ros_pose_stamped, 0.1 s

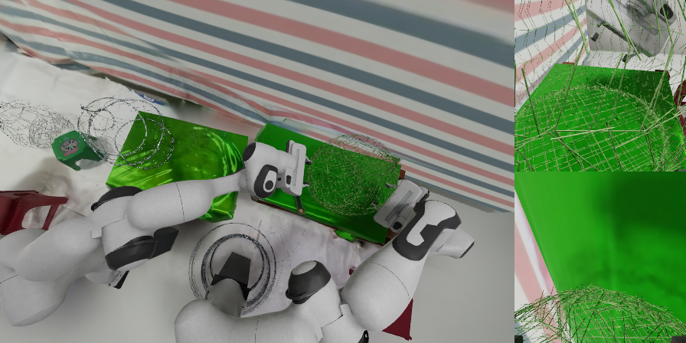R 637 -731 130, 48 53 -70, -86 11 -50, 78. L 599 -400 182, 17 -81 -57, -98 -20 0, 77. Camera 384 -265 900, 20 7 -98, 36 -93 0
right_pose: {position: {x: 0.6366, y: -0.7311, z: 0.1302}, orientation: {x: -0.667, y: 0.636, z: 0.012, w: 0.388}}
right_gripper: {position: 0.0778}
left_pose: {position: {x: 0.5988, y: -0.4002, z: 0.1820}, orientation: {x: 0.687, y: -0.558, z: 0.360, w: 0.295}}
left_gripper: {position: 0.0767}

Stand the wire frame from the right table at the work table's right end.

right_pose: {position: {x: 0.6353, y: -0.7198, z: 0.1449}, orientation: {x: -0.669, y: 0.630, z: 0.017, w: 0.395}}
right_gripper: {position: 0.0780}
left_pose: {position: {x: 0.6020, y: -0.3983, z: 0.1703}, orientation: {x: 0.686, y: -0.562, z: 0.358, w: 0.291}}
left_gripper: {position: 0.0777}
